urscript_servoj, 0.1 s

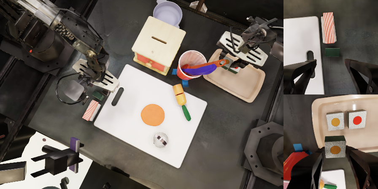R joints -39 7 22 1 60 60, 219 -183 84, 1 1 -100, -14 -99 -2, 35. L joints -2 -3 40 -23 56 108, -71 191 68, -34 2 -94, 9 100 -1, 57. Camera -137 -9 707, 18 8 -98, 43 -90 0
servoj([-0.6816, 0.1179, 0.3832, 0.0121, 1.0458, 1.0449]) # right
rq_move(98) # right
servoj([-0.0294, -0.0466, 0.6982, -0.4062, 0.9803, 1.8806]) # left
rq_move(5) # left

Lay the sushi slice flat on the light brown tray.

servoj([-0.6622, 0.1423, 0.4385, 0.0086, 0.9794, 1.0712]) # right
rq_move(255) # right
servoj([-0.0282, -0.0294, 0.7001, -0.4073, 0.9831, 1.8818]) # left
rq_move(0) # left
